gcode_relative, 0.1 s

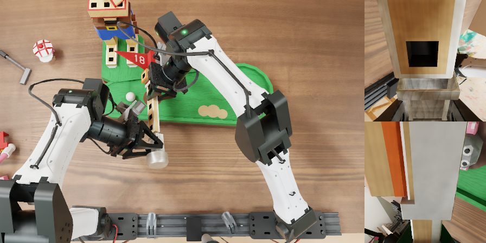R 332 106 125, -33 55 -77, -6 -82 -57, 16. L 187 95 161, -23 -82 -53, 22 -57 79, 38. Camera 32 22 907, 28 1 -96, -1 -100 -1

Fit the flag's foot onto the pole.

T1 G91 G1 X0.0 Y0.0 Z0.0 A0.0 B0.0 C0.0 S0.0
T2 G91 G1 X2.0 Y0.6 Z-0.6 A0.0 B0.0 C0.0 S24.7
